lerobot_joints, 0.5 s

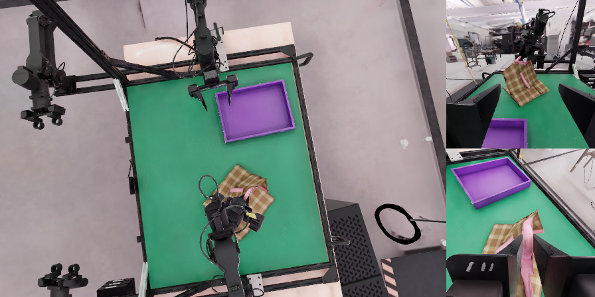R joints 7 79 63 -41 35 28, 58 -115 203, 52 51 -69, 80 -57 18, 12. L joints 1 0 2 -1 -5 2, 14 222 209, 9 -100 2, -100 -9 -3, 79. Camera 5 -56 1214, 0 12 -99, 99 -15 -1
{"right_j1.pos": 7.1, "right_j2.pos": 79.5, "right_j3.pos": 63.1, "right_j4.pos": -40.8, "right_j5.pos": 35.0, "right_j6.pos": 27.7, "right_grip.pos": 15, "left_j1.pos": 0.6, "left_j2.pos": 0.0, "left_j3.pos": 1.6, "left_j4.pos": -1.0, "left_j5.pos": -4.5, "left_j6.pos": 2.2, "left_grip.pos": 100}

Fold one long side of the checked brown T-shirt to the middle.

{"right_j1.pos": 17.4, "right_j2.pos": 90.3, "right_j3.pos": 79.2, "right_j4.pos": -51.9, "right_j5.pos": 43.0, "right_j6.pos": 35.2, "right_grip.pos": 0, "left_j1.pos": 0.6, "left_j2.pos": 0.0, "left_j3.pos": 1.6, "left_j4.pos": -1.0, "left_j5.pos": -4.5, "left_j6.pos": 2.2, "left_grip.pos": 100}
